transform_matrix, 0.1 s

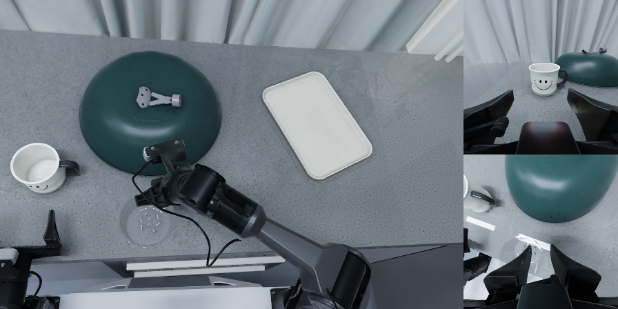R 235 9 122, 32 23 -92, 35 -93 -11, 33. L 184 300 69, 99 3 -11, 3 -100 -2, 100. Camera -4 4 847, 40 -17 -90, -4 -99 16
right matrix: 0.881 0.352 0.317 0.235 0.288 -0.929 0.231 0.009 0.376 -0.112 -0.920 0.122; gripper: 0.033
left matrix: 0.115 0.032 0.993 0.184 -0.012 -0.999 0.033 0.300 0.993 -0.016 -0.115 0.069; gripper: 0.100

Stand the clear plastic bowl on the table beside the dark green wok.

right matrix: 0.868 0.407 0.285 0.222 0.351 -0.908 0.227 0.004 0.351 -0.097 -0.931 0.122; gripper: 0.034
left matrix: 0.115 0.032 0.993 0.184 -0.012 -0.999 0.033 0.300 0.993 -0.015 -0.114 0.069
